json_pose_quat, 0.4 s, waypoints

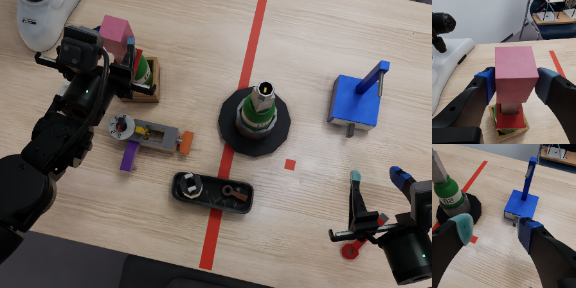R 245 -188 211, 83 30 -47, 33 -94 0, 47. L 372 207 219, 92 -7 -37, -8 -100 -1, 33. Camera 128 11 821, 19 4 -98, 19 -98 0
{"right": {"position": [0.245, -0.188, 0.211], "rotation": [0.089, -0.844, -0.144, -0.508], "gripper": 0.047}, "left": {"position": [0.372, 0.207, 0.219], "rotation": [0.018, 0.828, -0.039, 0.559], "gripper": 0.033}}

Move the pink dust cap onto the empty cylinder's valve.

{"right": {"position": [0.246, -0.188, 0.211], "rotation": [0.089, -0.844, -0.143, -0.509]}, "left": {"position": [0.372, 0.206, 0.212], "rotation": [0.021, 0.830, -0.041, 0.556], "gripper": 0.022}}
